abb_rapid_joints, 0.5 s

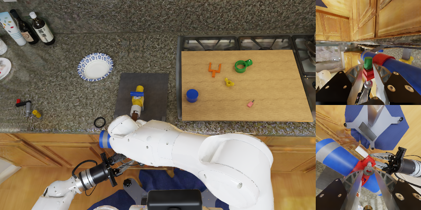R joints 70 -103 -34 -100 17 -41 25, 288 165 135, 18 14 -97, -64 77 -1, 28. L joints -29 28 68 -105 118 34 60, 285 176 48, 43 -90 -1, 90 43 -1, 24. Camera -12 0 1031, 49 6 -87, 0 -100 -7
T_ROB_R: MoveAbsJ [69.9,-103.0,-33.8,-99.6,17.5,-40.8,25.0], vmax, fine, tool0;
T_ROB_R: g_MoveTo 27.9;
T_ROB_L: MoveAbsJ [-29.3,27.8,67.7,-105.3,117.7,33.9,60.4], vmax, fine, tool0;
T_ROB_L: g_MoveTo 24.1;

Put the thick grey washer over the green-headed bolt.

T_ROB_R: MoveAbsJ [66.9,-101.6,-32.4,-100.5,16.7,-38.8,27.4], vmax, fine, tool0;
T_ROB_R: g_MoveTo 0.0;
T_ROB_L: g_MoveTo 0.0;
